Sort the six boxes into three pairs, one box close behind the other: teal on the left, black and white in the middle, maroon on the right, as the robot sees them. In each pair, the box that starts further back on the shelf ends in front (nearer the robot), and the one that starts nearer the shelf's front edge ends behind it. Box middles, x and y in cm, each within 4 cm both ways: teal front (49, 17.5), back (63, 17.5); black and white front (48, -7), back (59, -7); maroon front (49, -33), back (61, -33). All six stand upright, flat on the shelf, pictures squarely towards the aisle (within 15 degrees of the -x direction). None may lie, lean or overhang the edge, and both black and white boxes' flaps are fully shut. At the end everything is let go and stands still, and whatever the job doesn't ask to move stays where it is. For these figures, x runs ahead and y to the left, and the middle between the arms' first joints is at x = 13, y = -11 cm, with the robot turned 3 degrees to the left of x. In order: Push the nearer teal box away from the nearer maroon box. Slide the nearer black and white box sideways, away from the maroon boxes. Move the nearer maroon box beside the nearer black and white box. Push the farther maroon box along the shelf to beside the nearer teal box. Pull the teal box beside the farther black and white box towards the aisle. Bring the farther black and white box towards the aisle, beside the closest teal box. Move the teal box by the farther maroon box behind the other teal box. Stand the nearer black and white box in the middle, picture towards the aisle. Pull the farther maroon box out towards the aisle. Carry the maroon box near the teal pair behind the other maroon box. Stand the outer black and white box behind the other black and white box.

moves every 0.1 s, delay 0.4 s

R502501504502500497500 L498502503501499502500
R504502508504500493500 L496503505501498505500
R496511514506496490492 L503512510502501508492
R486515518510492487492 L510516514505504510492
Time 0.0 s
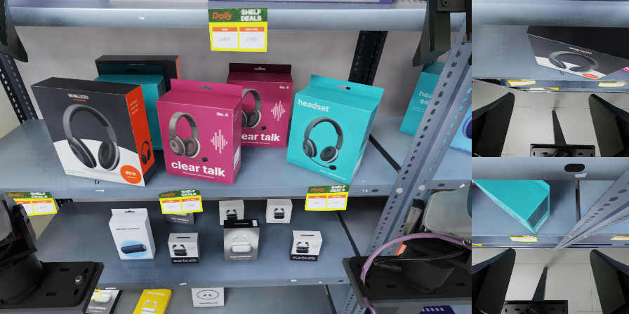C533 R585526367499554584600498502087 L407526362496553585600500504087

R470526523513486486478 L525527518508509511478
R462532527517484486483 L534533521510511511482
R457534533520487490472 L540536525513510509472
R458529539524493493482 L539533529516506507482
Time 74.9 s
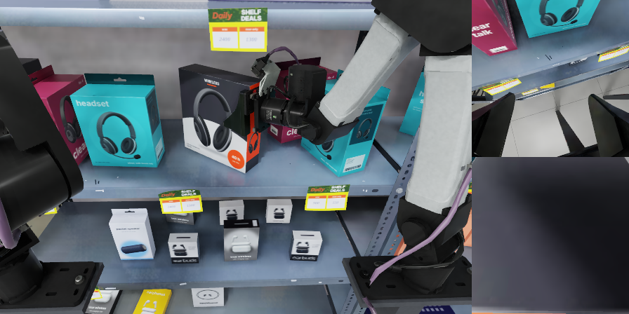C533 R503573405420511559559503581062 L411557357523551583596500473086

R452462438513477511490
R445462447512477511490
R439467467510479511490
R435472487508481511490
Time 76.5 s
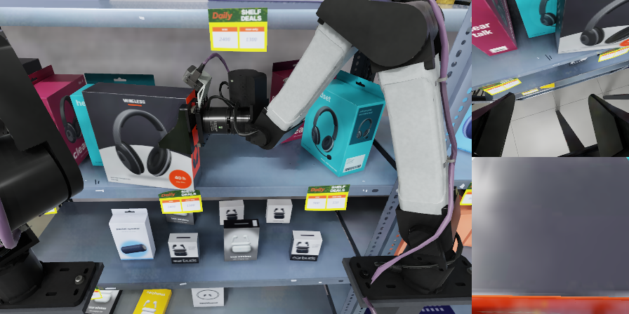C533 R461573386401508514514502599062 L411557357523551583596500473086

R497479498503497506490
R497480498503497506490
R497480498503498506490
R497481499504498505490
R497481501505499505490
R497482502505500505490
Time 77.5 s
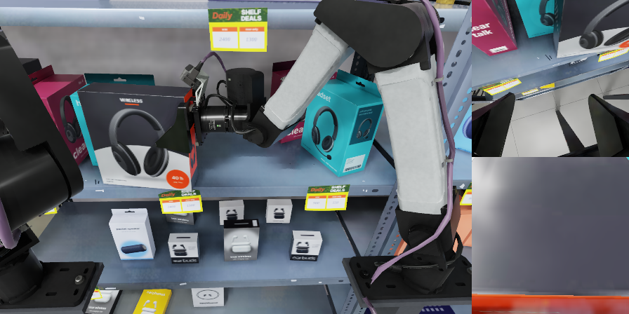C533 R460572385401507511511504599062 L411557357523551583596500473086

R500492502502501502490
R500492502
R500495501
R500496501
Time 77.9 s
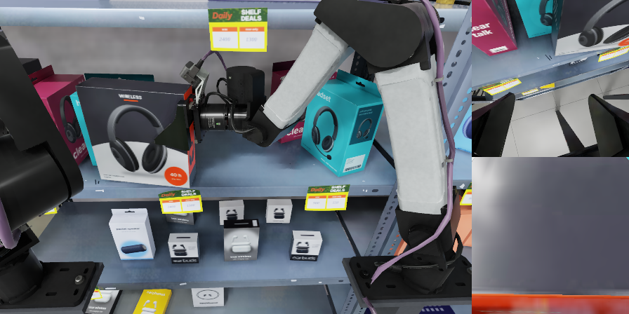C533 R459571386401504511511502599062 L411557357523551583596500473086

R500496501
R500496501
R500496500
R500497500
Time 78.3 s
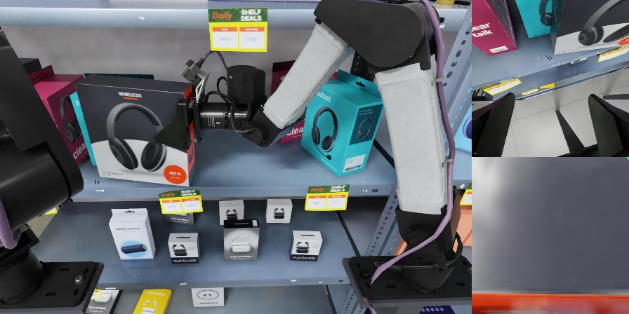C533 R459570386401503511511501599062 L411557357523551583596500473086

R501497500
R501497501
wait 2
R500502500
R500503500
R500503500
R500503500
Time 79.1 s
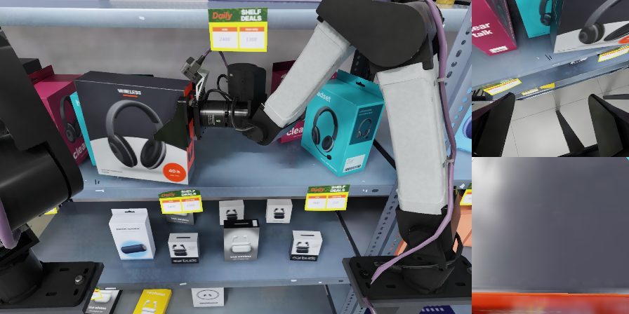C533 R459568386401502511511500599062 L411557357523551583596500473086

R500503500
R501506500499499498490
R501510501498498496490
R501513500498498495490
R501515500498497494490
R501514500498497495490
R501513499498497496490
R501511498498497497526
R501511497499497497526
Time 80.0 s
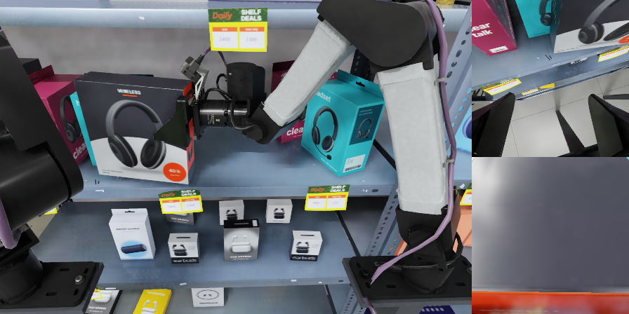C533 R459569386401504511511501599062 L411557357523551583596500473086

R501512497499497497523
R504526494495498493500
R506540494492498489500
R506542494491499489500
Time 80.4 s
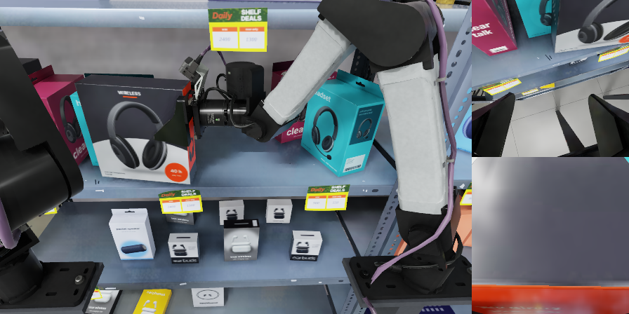C533 R458565388401501511511498599086 L411557357523551583596500473086

R505541495491499489500
R508537494491499491500
R510530493493497493500
R515522494495497495500
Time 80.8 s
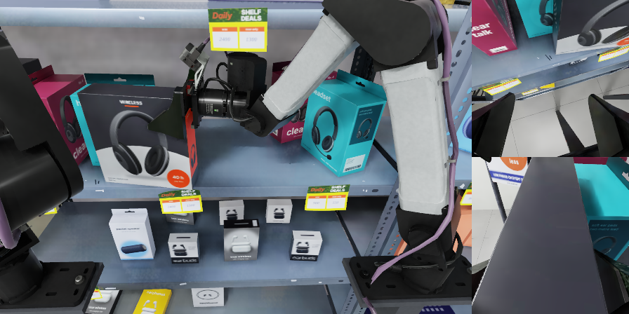C533 R458562387400498509509494599087 L411557357523551583596500473086

R518514495497497497500
R522509495498498498500
R524502494
R526494494
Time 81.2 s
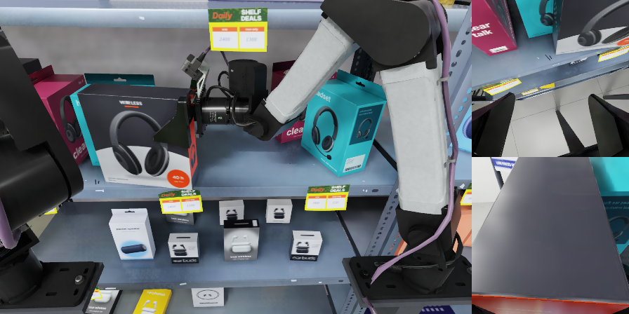C533 R461569386400504507507499600087 L411557357523551583596500473086

R528486494503498503500
R534491501499504501500
R540501508495510497500
R552512507487522491500
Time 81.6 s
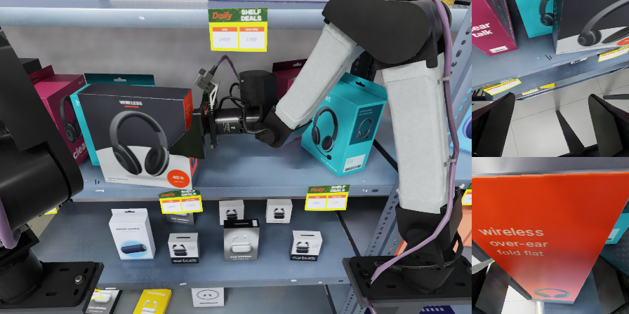C533 R469577385401511506507505600087 L411557357523551583596500473086

R561519504480531486500
R576520499477541483500
R587520500477549482500
R598522499480554482500
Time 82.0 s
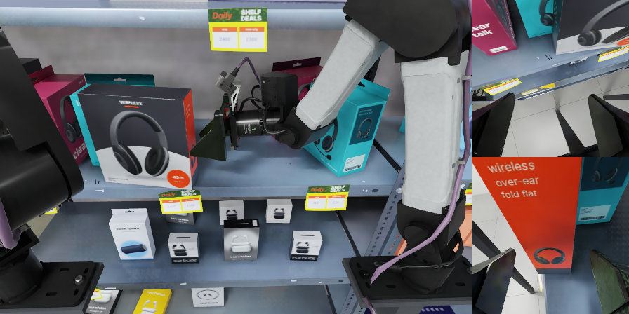C533 R482578386402514513515509599087 L411557357523551583596500473086

R604525498483556482500
R606525497488556484500
R607522496492556485500
R601513499498552488500
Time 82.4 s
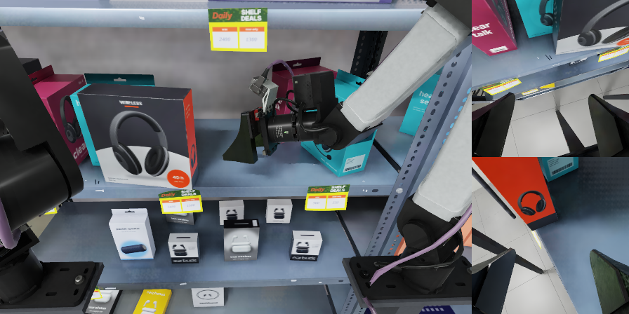C533 R506580383418533546554520582087 L411557357523551583596500473086

R595504503504549490500
R582497509506542491500
R570493513506535491500
R553491514504527492500
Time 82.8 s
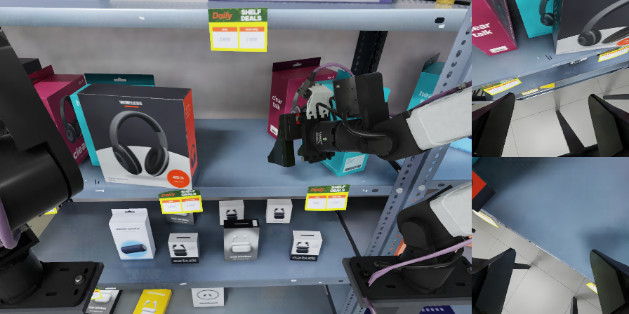C533 R535582382454543578588514545087 L411557357523551583596500473086

R540489513503520493500
R526489510503513495500
R518487509503510497500
R511484508504507498500
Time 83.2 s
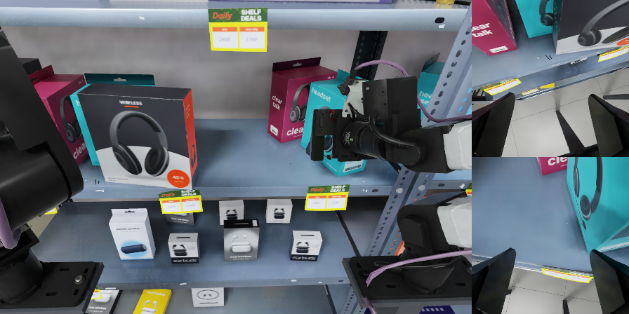C533 R556580386488538592599505511087 L411557357523551583596500473086

R507483508504505499500
R505483507504504499500
R505484507504504500500
R504485506504504500500
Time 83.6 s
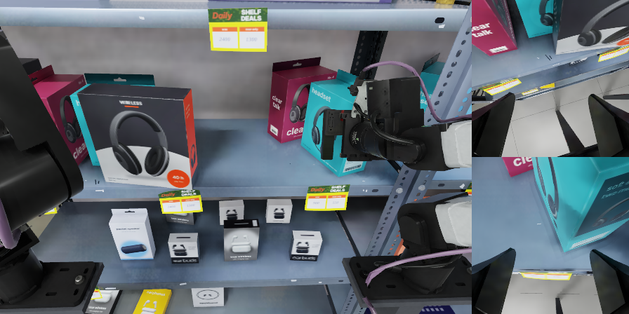C533 R562581387497539592600501503087 L411557357523551583596500473086

R504485506504504500500
R503487505504503500500
R502492503
R501497501
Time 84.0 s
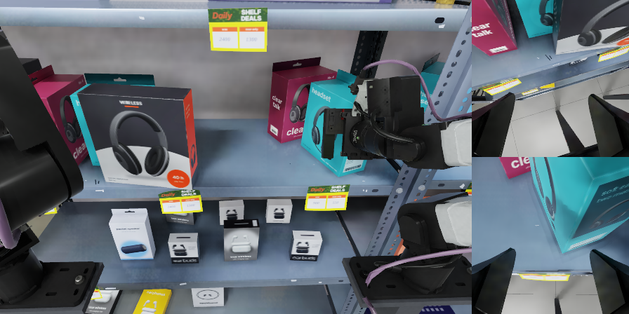C533 R562580388498539592600500502087 L411557357523551583596500473086

hold
hold
hold
hold
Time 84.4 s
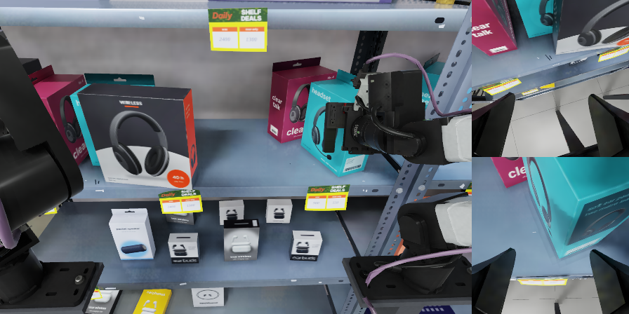C533 R563577389501536593600500499087 L411557357523551583596500473086

R500501506
R500502511
R499502516
R497500520
R486494517504497502500
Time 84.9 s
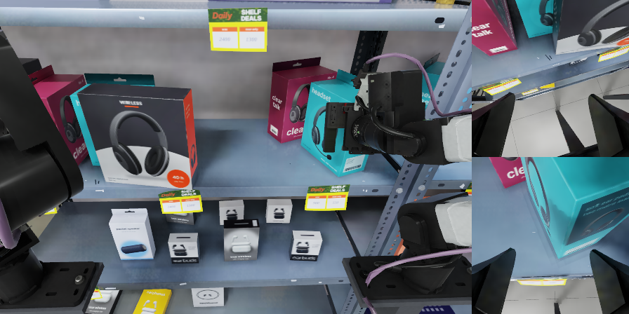C533 R564577389501536593600500499087 L411557357523551583596500473086

R476491513504497502500
R469488510505497503500
R469490509504499503500
R478491508504501503500
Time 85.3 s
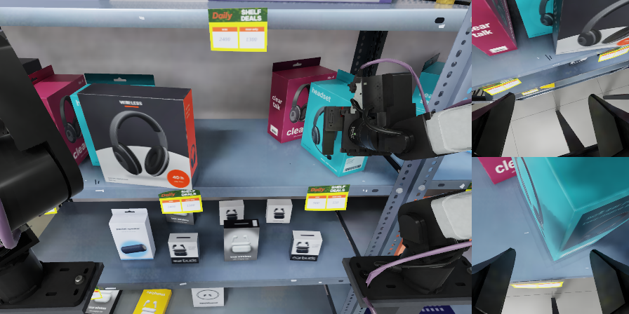C533 R565582393505541591600497496087 L411557357523551583596500473086

R485492507504502504500
R491492505504502504500
R494493504504502504500
R494493504504501504500
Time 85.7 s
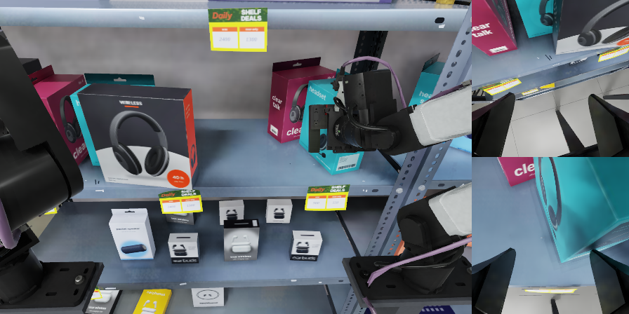C533 R556581395501540591600495501087 L411557357523551583596500473086

R495493504503500504500
R495493503503500504500
R495494503503500504500
R495494503503500503500
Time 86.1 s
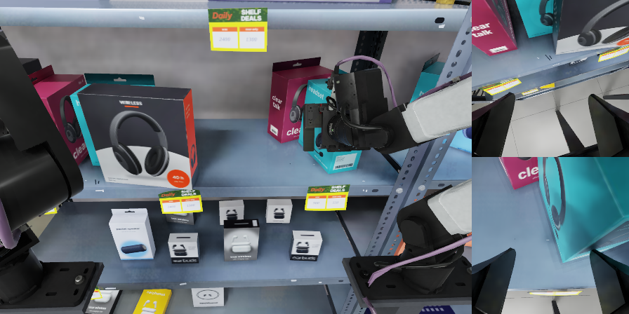C533 R555581395503539592600496499087 L411557357523551583596500473086

R496495502502499502500
R497497502
hold
hold
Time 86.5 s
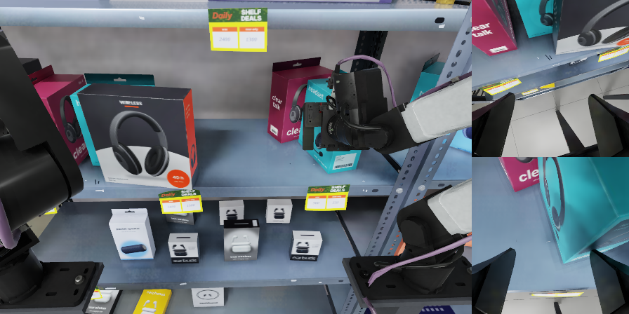C533 R555580396502538593600498498087 L411557357523551583596500473086

hold
hold
hold
R500502494
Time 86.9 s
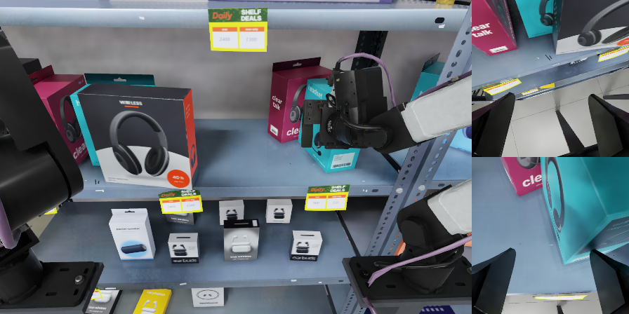C533 R554579396502537593600499498087 L411557357523551583596500473086

R501502489499501500500
R500495490503500501500
R501490491507500502500
R512496494509502502500
R520503496512503501500
R532516497510505498500
R540523497507506496500
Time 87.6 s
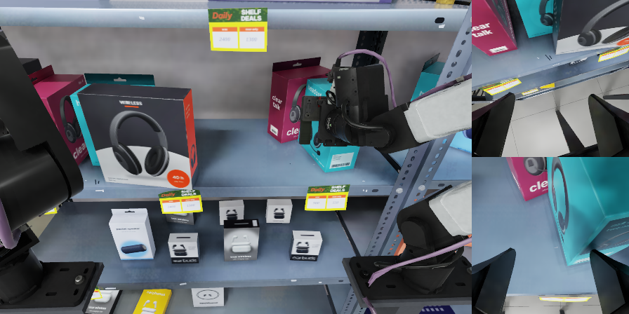C533 R552574396499532595600502500087 L411557357523551583596500473086

R534523499504505495500
R525520499502502495500
R514513498501499495500
R509511496500498496500
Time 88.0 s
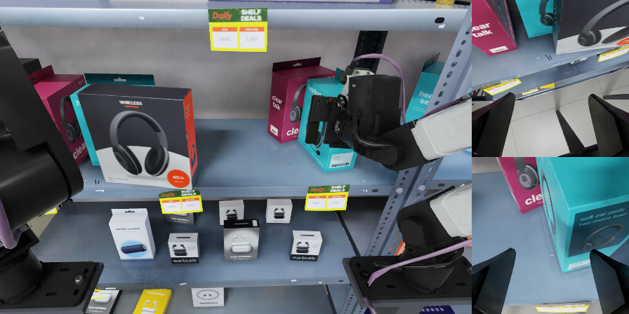C533 R560576396505521598600504494087 L411557357523551583596500473086

R506510493499498496500
R505514491497499497500
R505517490496499497500
R505518490495499497500
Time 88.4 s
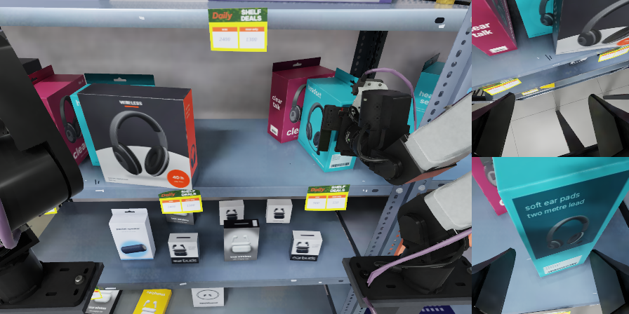C533 R565578398509518598600502491087 L411557357523551583596500473086

R505519490494500496500
R506518490494500496500
R505516491495500497500
R504511494496500498500
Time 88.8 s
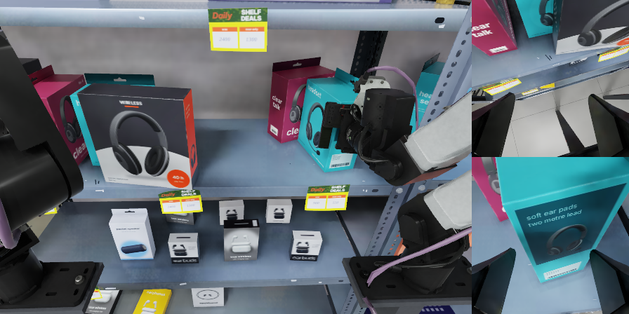C533 R565577398508515599600503492087 L411557357523551583596500473086

R501506497
R500503499
R500502499
hold
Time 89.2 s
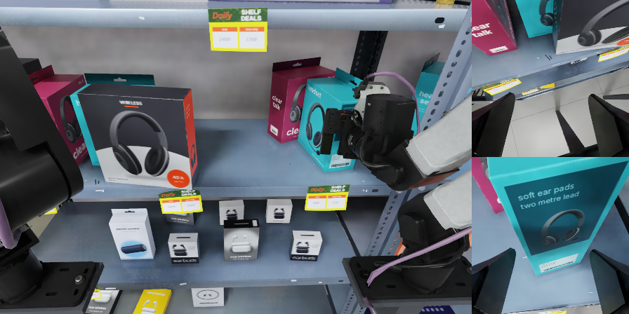C533 R567581396508519598600500492087 L411557357523551583596500473086

hold
hold
hold
hold
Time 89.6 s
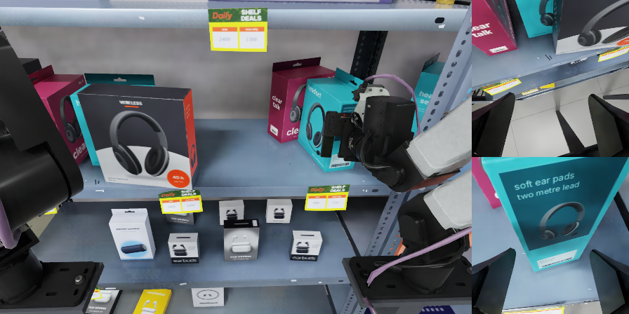C533 R567582396508521598600499492087 L411557357523551583596500473086

hold
hold
R502498503501498500500
R504497505501497500500
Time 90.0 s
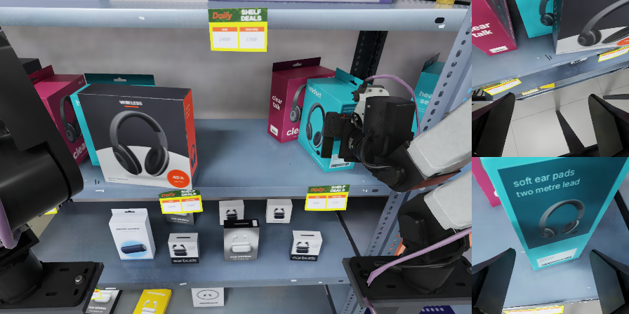C533 R567582396508521597600499492087 L411557357523551583596500473086

R506497506501495500500
R503497506501493500500
R500496506501491500500
R499496506502490500500
R499495507502490500500
R499495507502491499500
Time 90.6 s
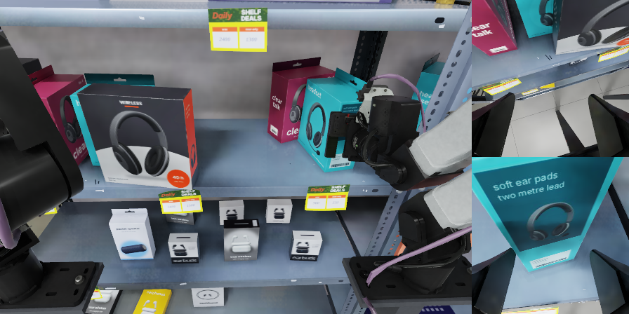C533 R570582396506522597600500494087 L411557357523551583596500473086

R498495507502490499500
R498494508503490499500
R499492509503490499500
R498491510504490499500
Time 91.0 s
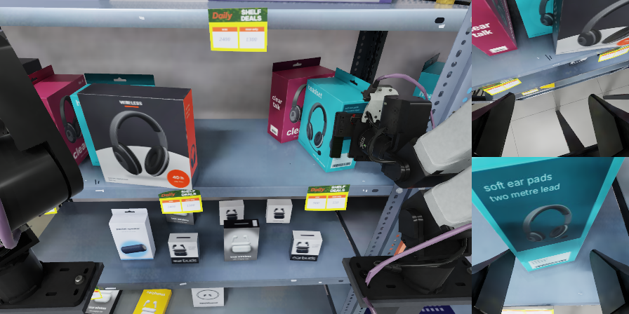C533 R571583397498523597600501502087 L411557357523551583596500473086

R498489512504490499500
R498489513504489499500
R499488514505489499500
R499488514505489499500
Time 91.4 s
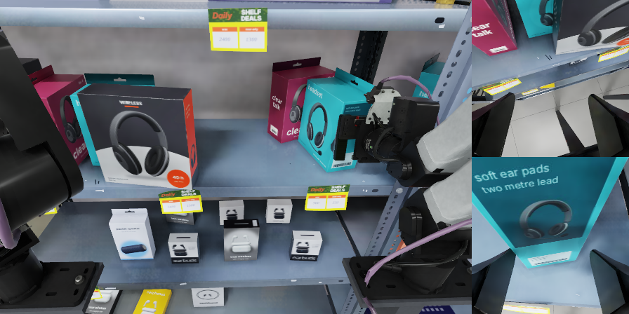C533 R571584397491524597600502509087 L411557357523551583596500473086

R498487517506489499500
R497486519506490499500
R495485524506493498500
R494485527507496498500
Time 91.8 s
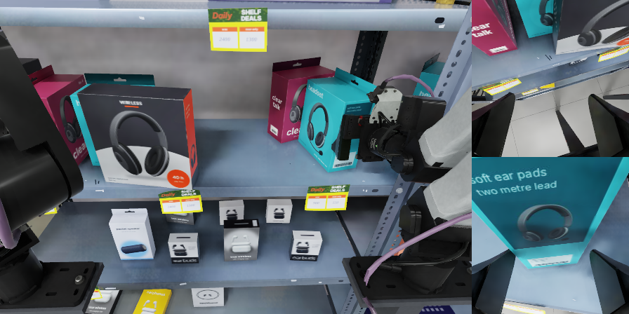C533 R572585399482525595598504518087 L411557357523551583596500473086

R493486530506498498500
R492488532506499498500
R493487529506500499500
R495489525505501499500
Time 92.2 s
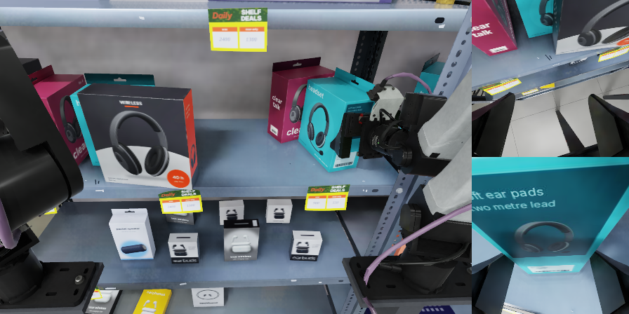C533 R571584403475525594597504525087 L411557357523551583596500473086

R498490517505501499500
R499491513504502500500
R500492510504502500500
R500492509504501500500
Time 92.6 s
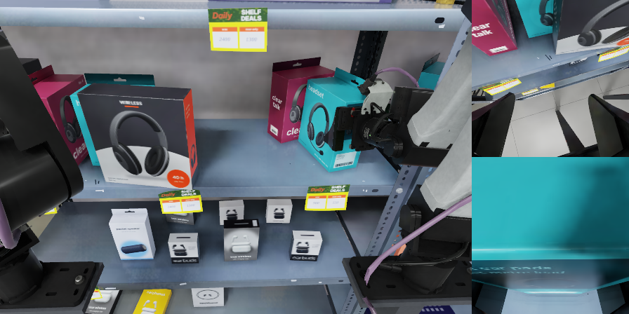C533 R568584410472524593596503528087 L411557357523551583596500473086

R500492509504501500500
R500493509504501500500
R500493508503501500500
R500495505
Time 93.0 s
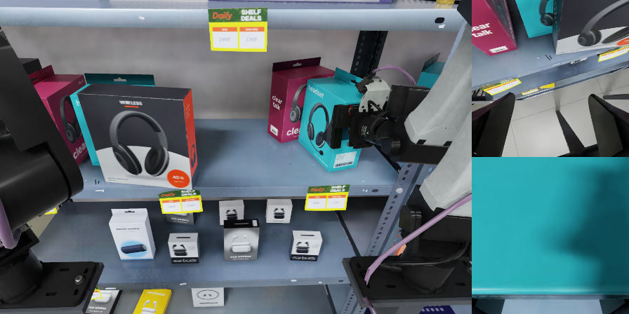C533 R568583411473523593596502528087 L411557357523551583596500473086

R500496503
hold
hold
hold
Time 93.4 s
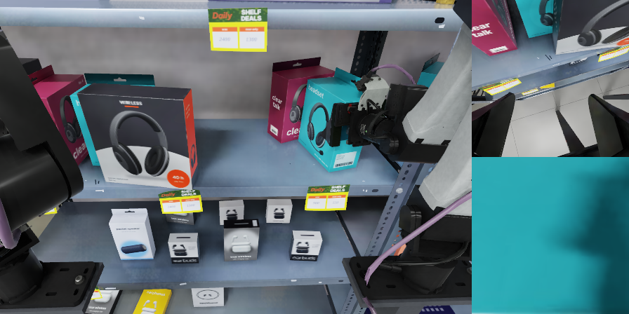C533 R568582413473521594596501527087 L411557357523551583596500473086

R500500500500500500460
R501500500500500500460
R501500500500500500460
R500500500500500500460
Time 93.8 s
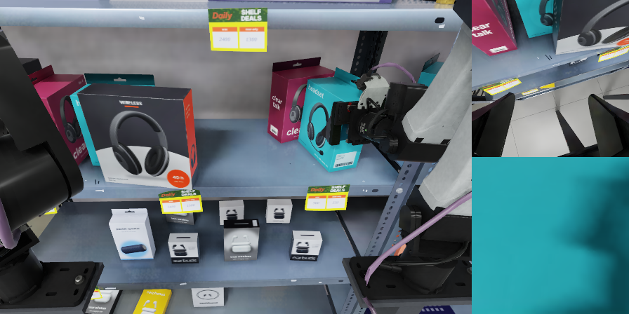C533 R568582413473520594596501527087 L411557357523551583596500473086

R500500500500500500460
R500500500500500500460
R498501495498500500490
R496503489496499500490
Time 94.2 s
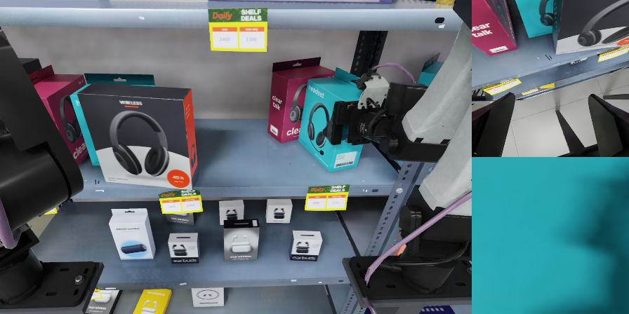C533 R568582413473520594596501527078 L411557357523551583596500473086

R490496479497498500490
R484490469497496500490
R469481460501490500490
R458473457506485500490
R442474462508479500490
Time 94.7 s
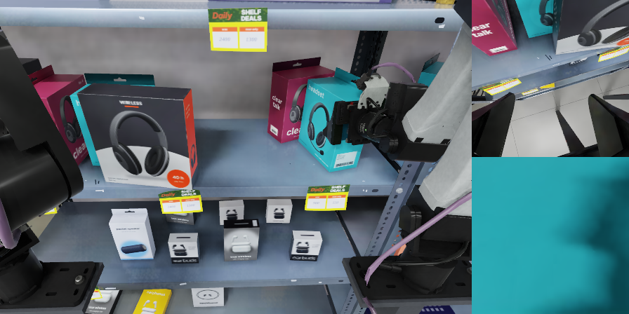C533 R568581412474522594596502526078 L411557357523551583596500473086

R432480466508475500490
R425487480504474501490
R424490491503476501490
R424487507503481501490
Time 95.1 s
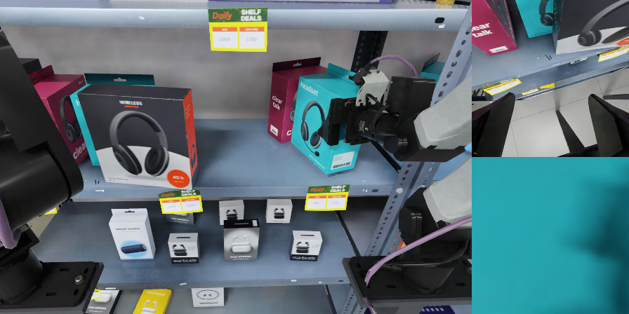C533 R556573401463518591593500538078 L411557357523551583596500473086

R423475522507485503490
R423466533511490505490
R422464536513493507490
R425473533511496508490
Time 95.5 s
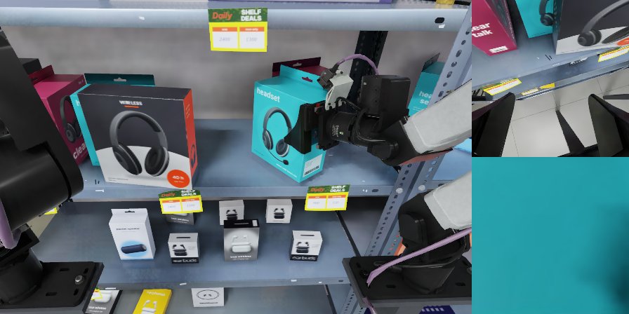C533 R531578393438526574577503564078 L411557357523551583596500473086

R428482530510497507490
R441486524509498507490
R452488520508499507490
R472494512506500505490
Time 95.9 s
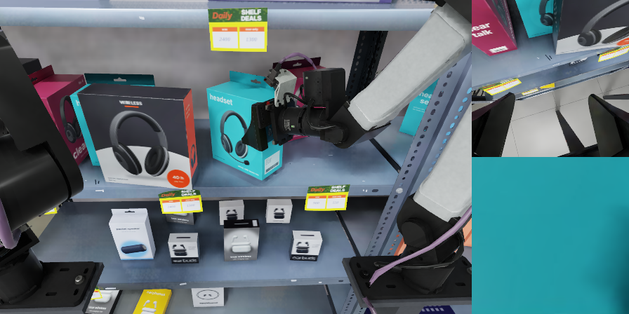C533 R505579402429527565568501573078 L411557357523551583596500473086

R485500507503501504490
R495501503502501502490
R498503501
R498502500
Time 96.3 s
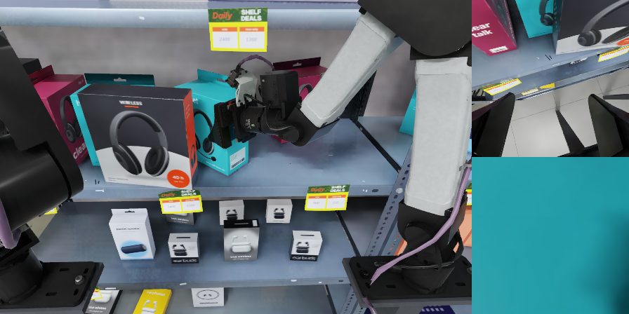C533 R489581408427523564566500575078 L411557357523551583596500473086

R498502500
R498502499501500500514
R499502499500500500510
R499502499500499500509
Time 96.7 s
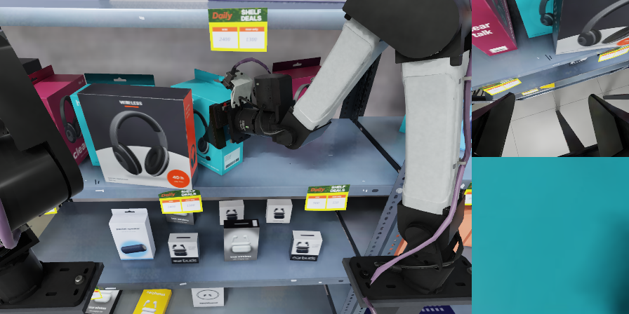C533 R488582408427521565567501575078 L411557357523551583596500473086

R499503499
R499504498
R499504498
R500505497501499501500
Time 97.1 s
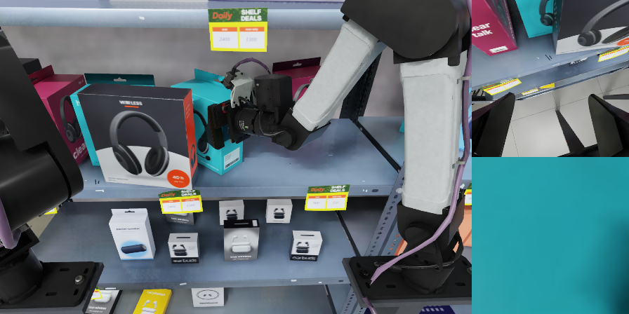C533 R488581409427520565567500574087 L411557357523551583596500473086

R501508496502499502500
R505518494505499506500
R509529490507499508500
R510538489505500507500
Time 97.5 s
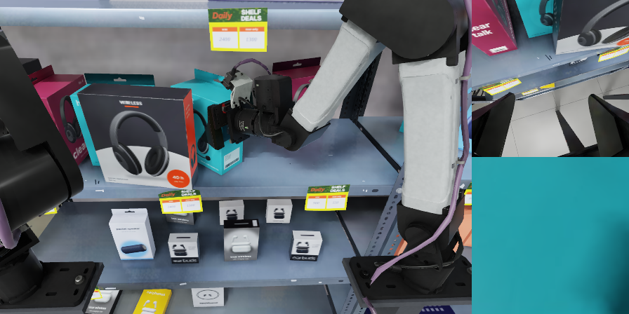C533 R488582409427520566567500574087 L411557357523551583596500473086

R508532492504500506500
R507522494502500503500
R507524493
R508521493496500498500
